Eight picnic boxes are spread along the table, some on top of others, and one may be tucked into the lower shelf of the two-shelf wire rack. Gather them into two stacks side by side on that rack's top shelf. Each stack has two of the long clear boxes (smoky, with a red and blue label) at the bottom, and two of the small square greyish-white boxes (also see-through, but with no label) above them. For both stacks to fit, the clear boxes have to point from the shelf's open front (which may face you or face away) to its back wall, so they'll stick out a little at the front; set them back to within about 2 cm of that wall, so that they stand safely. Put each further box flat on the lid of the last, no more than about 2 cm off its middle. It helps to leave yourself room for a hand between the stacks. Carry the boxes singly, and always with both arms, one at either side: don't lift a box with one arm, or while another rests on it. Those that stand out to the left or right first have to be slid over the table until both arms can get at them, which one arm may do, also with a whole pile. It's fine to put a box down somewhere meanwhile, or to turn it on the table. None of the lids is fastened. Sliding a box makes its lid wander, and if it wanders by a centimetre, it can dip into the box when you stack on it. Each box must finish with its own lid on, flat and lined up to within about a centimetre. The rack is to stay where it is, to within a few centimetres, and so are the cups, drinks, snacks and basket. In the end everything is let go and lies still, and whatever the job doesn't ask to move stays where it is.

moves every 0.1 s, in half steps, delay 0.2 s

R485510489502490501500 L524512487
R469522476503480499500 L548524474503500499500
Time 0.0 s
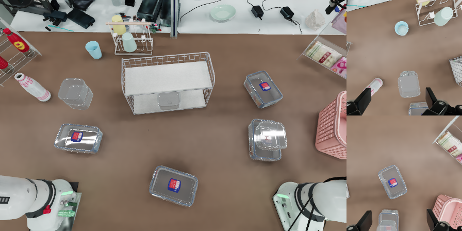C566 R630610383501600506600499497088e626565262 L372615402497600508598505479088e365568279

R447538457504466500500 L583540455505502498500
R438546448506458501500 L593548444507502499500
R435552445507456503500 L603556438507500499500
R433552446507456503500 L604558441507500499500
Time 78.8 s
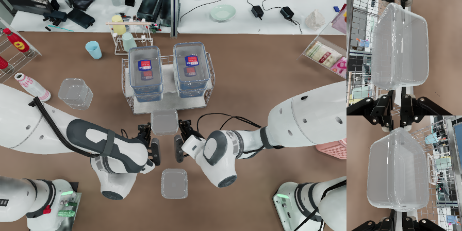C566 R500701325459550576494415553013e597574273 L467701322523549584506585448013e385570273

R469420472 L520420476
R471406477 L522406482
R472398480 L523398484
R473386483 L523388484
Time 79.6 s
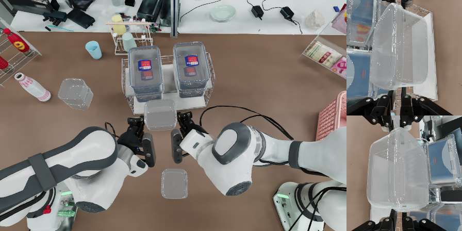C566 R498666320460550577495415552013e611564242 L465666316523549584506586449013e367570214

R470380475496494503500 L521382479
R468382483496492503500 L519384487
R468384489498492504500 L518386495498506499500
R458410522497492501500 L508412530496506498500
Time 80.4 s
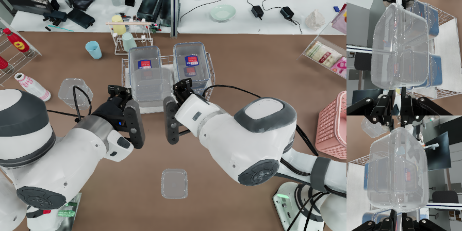C566 R493627328460550577495415552013e620564231 L460627324522549584507585448013e345572213

R447492583499492502500 L496498591499506497500
R445490582500494504500 L496496591501506498500
R447492583500494504500 L496496591501506498500
R451504570500494504500 L501508578499506497500
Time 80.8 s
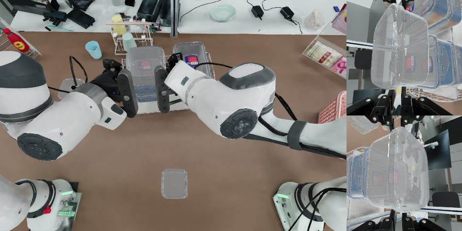C566 R488627348460550576494415553013e612564247 L455626344522550584507585448013e353568219

R455514556499494502500 L505518564498506499500
R464524525499494502500 L513528533500506500500
R471524506501494503500 L521530512
R477512489500494504500 L524518496501506498500
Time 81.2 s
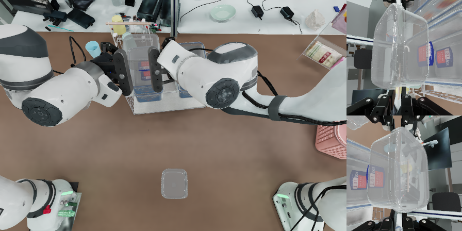C566 R483630364460551576494415553013e607567261 L450629360522550584506585447013e360565227

R476498486500494504500 L525504494499506497500
R476488486498494504500 L525496494499506497500
R476492486499494502500 L525498494499506497500
R476492484499494502500 L526498492
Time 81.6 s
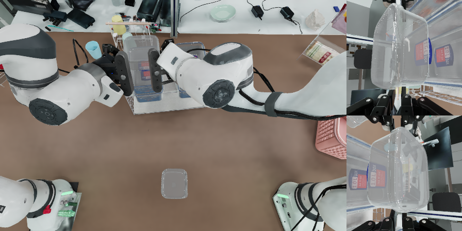C566 R483633365460550577494415552013e606568264 L450632361523550584506585448013e362564229

R476494484498494504500 L526498492
R476494484498494504500 L526498492
R476494484498494504500 L524498491
R476494484498494504500 L524498491
R476494484498494504500 L524498491
R476492484498494504500 L526498492
R476492486498494504500 L526498492
R476492486498494504500 L525498494
R475502482501494503500 L525506490
R475510479501494503500 L524514487
R475514479498494504500 L524520487
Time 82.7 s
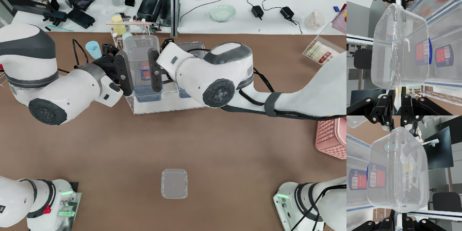C566 R483633365460550576494415553013e606568264 L450633361523549584507585448013e362564229

R476510484498494504500 L524516491
R477508489498494504500 L525512494
R476508486500494504500 L525512494
R485502489500494504500 L516506494
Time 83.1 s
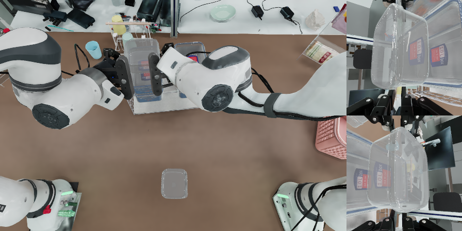C566 R483637364460550576494415553013e605568265 L450636360523549584507585448013e363564230

R494498488499494502500 L508502493
R501498489 L500502491
R508498493 L491502491
R515474483 L487476481
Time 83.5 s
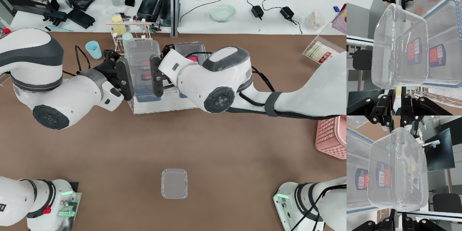C566 R483638364458550576494415552013e606568264 L450637360524549583506585448013e363564229

R522448473 L485452471
R526420450 L484424450
R530416441496500500500 L481422442497500501500
R537444427483502499500 L500446416480502499500
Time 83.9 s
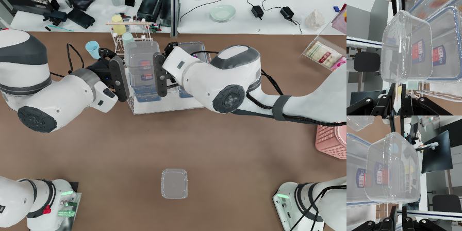C566 R486630360457549576494415552013e609566258 L448630355526549583506585448013e358566224

R528478440481500498500 L506482441479500501500
R531496426476500495500 L516498428472502502500
R521494452483500499500 L510494465487500500500
R533504421473502496511 L523510424471506500510
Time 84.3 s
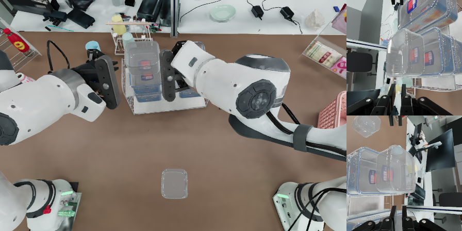C566 R492621347458557571494421561013e616563242 L448620341527557578507579439013e340571219

R541526395462504495511 L529532405461504497510
R549548375453502496515 L542554378453508497514
R549550379457502497506 L535558390458504500506
R544576399461502497510 L531582406462504500510
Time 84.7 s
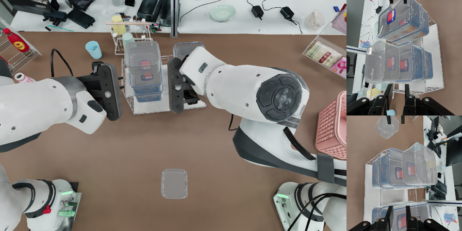C566 R499624329462573557494436577025e624563234 L454624324530572562507563423024e332572224

R537584404465502499505 L533594412465504499505
R534592410467502500509 L531604422470504499509
R534598414469502501505 L528606427470504499505
R532602420471502501508 L527608429472504498508
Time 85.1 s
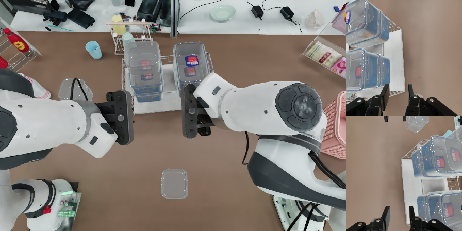C566 R508640307465586536495460591035e634564230 L461641304532586540505541409034e331570232

R529600421471502501500 L529608430472504498500e545478535
R528600418471502501508e508500506 L528610427472504498507
R527598420471502501505e501498512 L529610430471504500500
R527602420471502504508 L530610428471504500508
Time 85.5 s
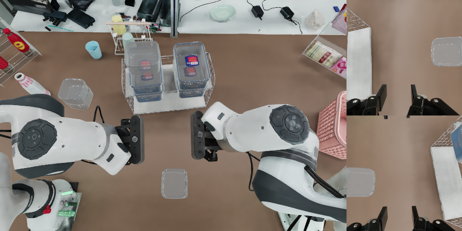C566 R515662290467593517498481598044e638564232 L466663288534592521503521402043e338566239

R525604419470502503500 L530608428471504500505
R519602427474502503507 L526606432472504498507
R511600434477502502500 L522602435474504499500
R496592452483502503500 L504590451480502499505
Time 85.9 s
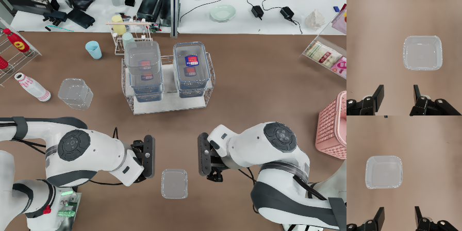C566 R521684272467594498500503600054e636564236 L471686273533594501501501400052e353563249

R489584468489500504500 L491576463486502498500
R480560486 L477552483492502498500
R480546491 L471538495
R486518498 L483516503
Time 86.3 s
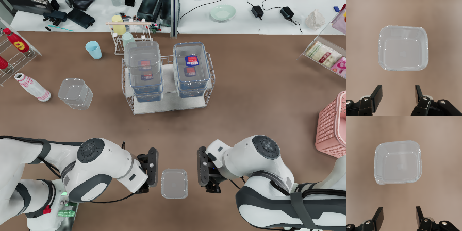C566 R522702263467593488501513599057e623563244 L471703263534593488500487401057e370562254

R492504503 L496504503
R497494505
R498496504
hold
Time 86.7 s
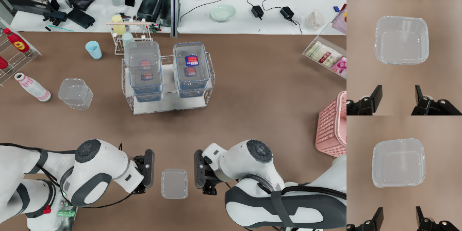C566 R520707262466593487501514599057e615563246 L468706263534593487499487401057e372563254

hold
R490522498 L512526497
R481546493500502500500 L523548493
R469572492 L540572490500502500500
R461576493 L547576489
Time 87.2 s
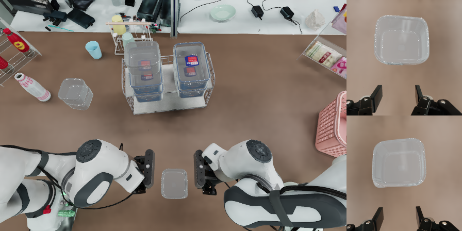C566 R519709261466593487501514599057e612564246 L469709262534593487499486401057e376564252

R467558495 L537560496
R473544496 L527544495
R480518499 L518518495
R481506502 L520506501
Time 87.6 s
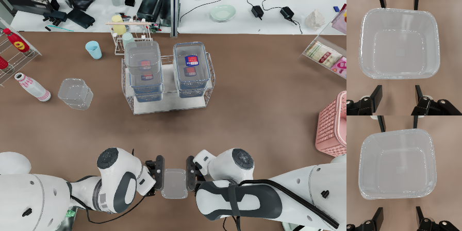C566 R514723259466593487501514599057e593570245 L476723260533593487499486401057e397570240

R480498504 L520498501
R481500502 L518500500
R481502502 L518502500
R477500502 L522500500
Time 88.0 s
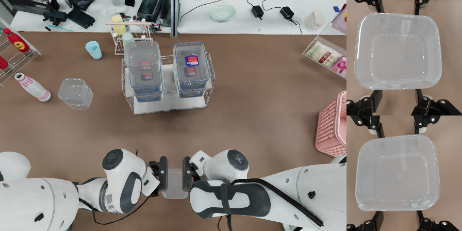C566 R510724259466593487501514599057e589571245 L480724260534593487499486401057e401572239

R477492502 L522494500
R477488502 L522488500
R479472503 L522472500
R479456503 L522458500
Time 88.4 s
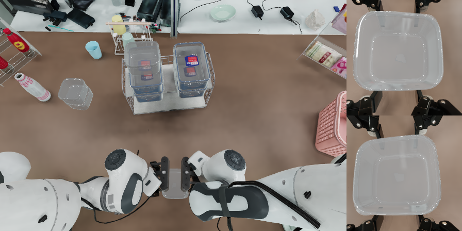C566 R510725259467594488501514599057e589572245 L480725260532594487499487401057e401572239

R480436510 L523436507
R479430517 L524430514
R481426531 L525424527
R482422538 L526422534
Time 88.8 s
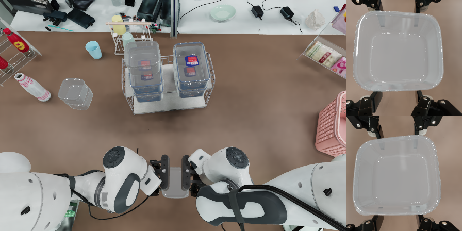C566 R510718260467594487501514599057e596569246 L480718261532594487499486401057e395569242

R484424543500498504500 L528424538500498496500
R484428543 L528426538
R484428548 L529426542502498496500
R483422550501498503500 L527420546502498496500
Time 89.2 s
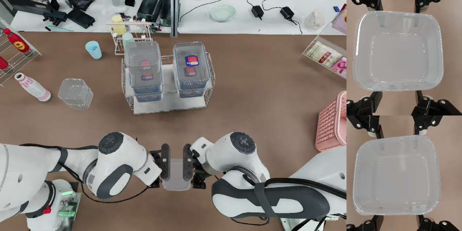C566 R511705268467594487501514599057e609564248 L481705268532594487500486401057e382565251

R485406559 L529406556500496496500
R486398566501498503500 L530396563
R487388574502498505500 L531386570502496496500
R488384576502496505500 L532380573502496496500
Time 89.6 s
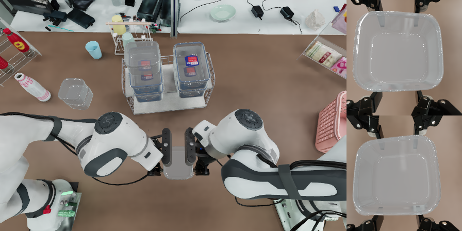C566 R513691279468594485499515599057e621563249 L483691279533594487501486401057e371563258

R488380576503496504500 L534378574502496496500
R488382576 L534380574502496496500
R488384576503496504500 L532382573502496496500
R486386575500496504500 L530384572502496496500
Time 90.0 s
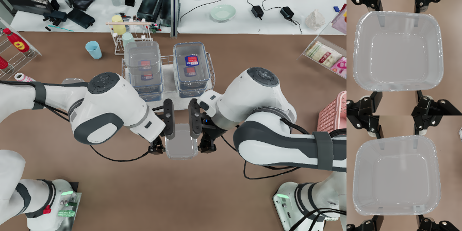C566 R515669295468594485497514599057e631563248 L486669294533594487504486401057e361563261

R486384575500496504500 L532384573502496496500
R487388574 L531386575502496496500
R489398583500496504500 L534396583
R490404591500496504500 L533404589502496496500
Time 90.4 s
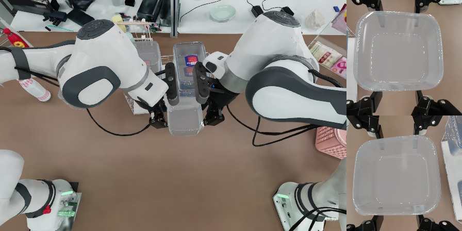C566 R518646311468594485494514599057e631563249 L488646309534594489506486401057e361563262

R492424605 L535422603
R492436609498496504500 L536436610499496497500
R496462620498496504500 L538460620
R496474624 L540474625
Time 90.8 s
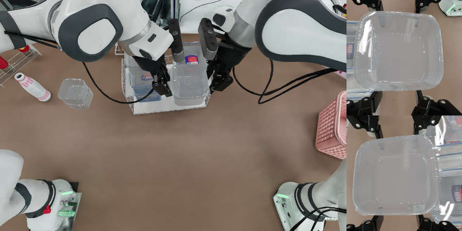C566 R521629331469594485492513599057e623564254 L491629329534594490509487401057e373564262

R493488616500496504500 L538490620502498496500
R492492609500496504500 L538492611e592558564
R488512581 L531512583e558548559
R484528561 L527528564
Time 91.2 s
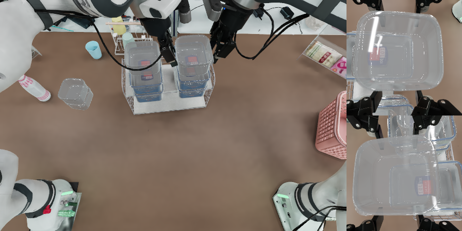C566 R525626357469594484490513599057e608568266 L496626354534594491511487402057e397572267

R481538526 L524538529
R480532508 L523532511
R476512495 L520514501
R476500495 L519500498
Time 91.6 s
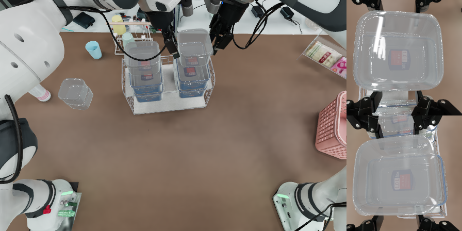C566 R527633369470594483490514598057e600573273 L497633365533594491511486402057e404579275

R476492495 L519492498
R476494495 L519494498
R476496495 L519496498
R476496495 L519496498
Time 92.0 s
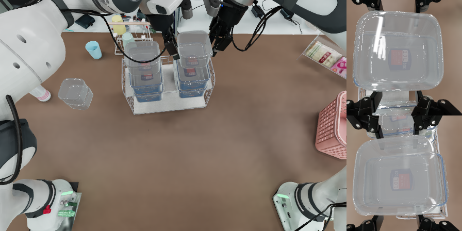C566 R527634369469594484490514598057e600572273 L497634365533594491511486402057e404579274

R476496495 L519496498
R476496495 L519496498
R476496495 L519496498
R476496495 L519496498
R476496495 L519496498
R476496495 L519496498
R476496495 L519496498
R474504494 L517504497
R470512493 L515512496
R472516493 L515516496
R474512494 L517512497
R476508495 L519508498
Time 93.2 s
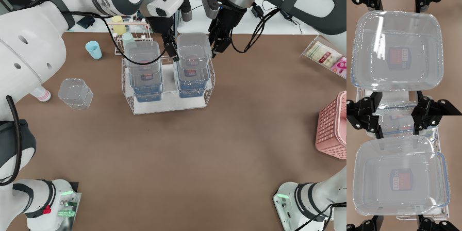C566 R526636368470594483490514598057e600572273 L497637365533594491511486402057e404579274

R476508495 L518508500
R484504497 L510502498
R493498497 L502498496
R501496498 L494496495
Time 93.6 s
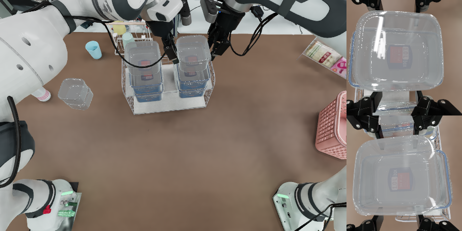C566 R526639368470594483490514598057e600572273 L497639365533594491511486402057e404578273

R509496500 L486498496
R512480503 L482472500
R509460504 L484444501
R508436506 L481412502
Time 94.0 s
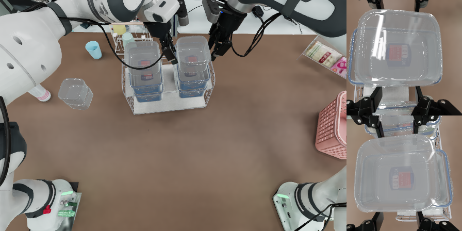C566 R527638368468593483490514598057e602572272 L495638365535593491511487402057e402576272

R510428507 L479404503
R512422508 L453416511497502501500
R509422504 L427430514496504500500
R492442470502502501500 L393464520495506497500
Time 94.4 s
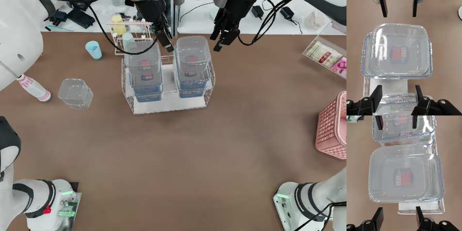C566 R530626369467593484489514599057e603571272 L491622365535593491511487402057e399575273

R477464436506506501500 L379486518493508497500
R466500409511508501500 L372508517493508497500
R465518406513510502500 L376508519493508497500e440480500
R468540414510510502500 L377514517495508497495
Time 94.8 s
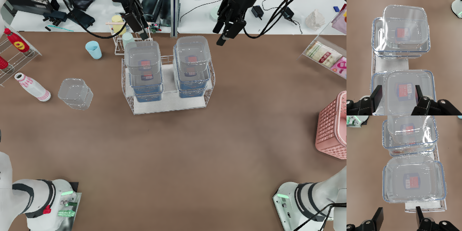C566 R528615361467594487492511599057e607569268 L469615370536592486508483402057e390572274

R468544418511510501500 L377520517495508497495
R469552421511508501500 L383532518495508497495
R470558424511508501500 L385538518495508497500
R473566432508508502500 L385548518493508497500
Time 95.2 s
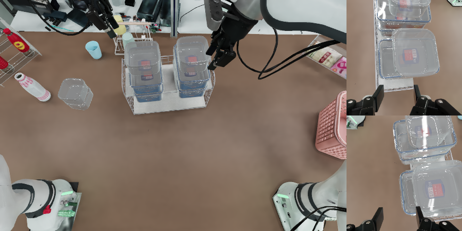C566 R521622343467594495499505600057e621564255 L443619374536591481503478402052e380569275

R475568435508508502500 L388556516493508497500
R476572440508506502500 L397564517495508497500
R476576440508506502500 L400570519496506498500
R477576442508508502500 L401572517495506497500
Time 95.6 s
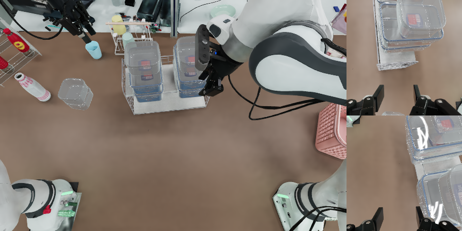C566 R516636328467594502504499600057e629563249 L418629377536590474498473404051e377569278

R477574442508508502500 L400572519495506496500
R477574441509506500500 L402570520495506497495
R477574442509506500500 L402570520495506497495
R476574444508506502500 L401570517495508497495e490528553
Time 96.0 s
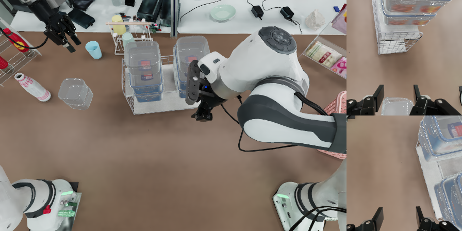C566 R511652315467594508509494599057e630563247 L397645381536588470494470405051e376572284

R474576443508506502500 L400570519495508497500e484532557
R475576450506506501500 L400568519496506498500
R473576454506506501500 L399570521496506498500
R474572472504504500500 L404572521495506497500
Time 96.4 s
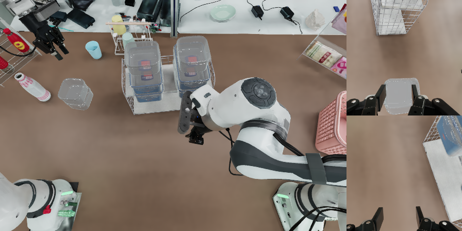C566 R507668303468594514513490599057e626563246 L375660384535587465490466406046e375578295

R475568482504504500500 L401570522495508497500
R476556495 L406564522495506497500
R478548500 L411560520496506498500
R483536503 L425552518
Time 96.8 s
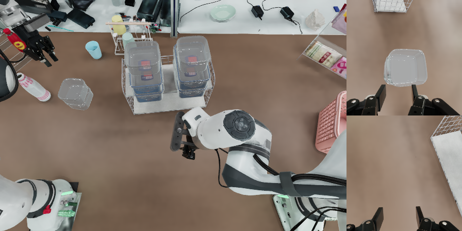C566 R502683297469594517516487598057e616563248 L354675388534585460486462408046e371588307

R487528505 L437544516499504497500
R491512505 L455530512
R495502502 L462522511
R496498500 L484510506
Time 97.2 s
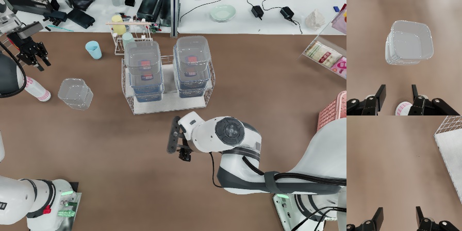C566 R500690297469593518516487598057e609565251 L338686391533584458484461409046e365598316

hold
L505498503
hold
hold
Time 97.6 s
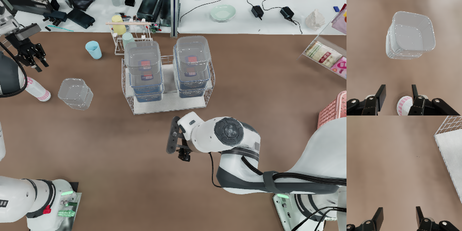C566 R500690297469593518516487598057e609565251 L335688391533584457483461410046e362602318

hold
L509516491
L516534481
L526560468500498500500
L531568462
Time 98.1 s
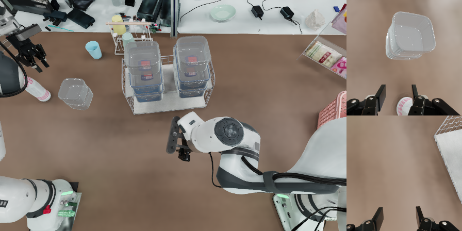C566 R499690297469593518516486598057e609565251 L336690390534584457483461410046e363601318

L531574457
L531576457
L531576457
L533576458502498501500
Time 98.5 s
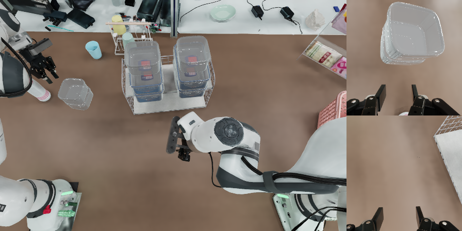C566 R499690297469593518516486598057e608565251 L342704383534584457484460410046e369599316

L531566464e511488490
L527558466e506490492
L523540475
L521532479
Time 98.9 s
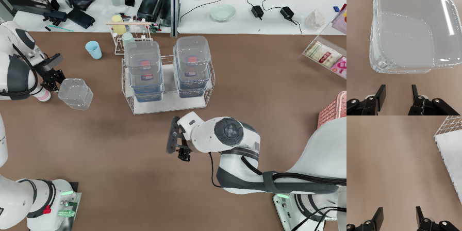C566 R499690297469593518516486598057e608565251 L349719375534584457485460410046e374598315

L528516491503502499500
L529506496503504499500
L535498501507514499495
L541500502510522498495
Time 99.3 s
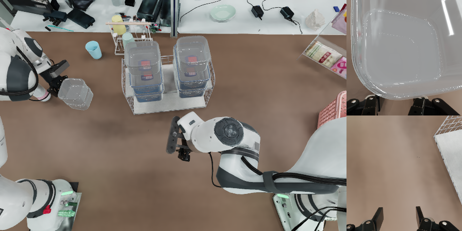C566 R499690297469593518516486598057e608565251 L353725371534584457484461410046e376597314

L549502499512526499500
L550500497511526496500
L549496495511526496500
L548496492511528496500
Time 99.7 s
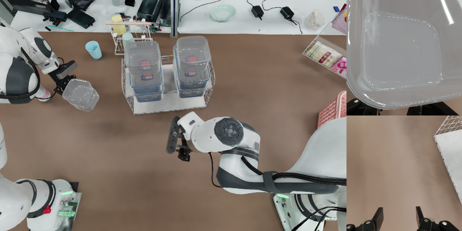C566 R499690297469593518516486598057e608565251 L362725372528586458469467411040e380594311

L550498488511528496500
L549500486510528494500
L546498482510528494500e500474476
L544498481510526494500e496474476
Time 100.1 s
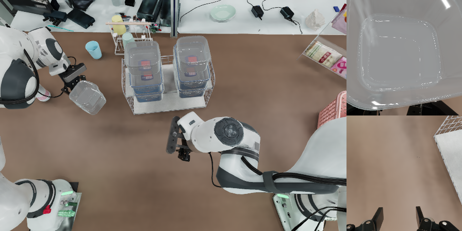C566 R499690297469593518516486598057e608565251 L373724371523588459450475417040e383591306

L546496478510526494500
L544498477508528493500
L550500464511522492500
L555498453512516488500
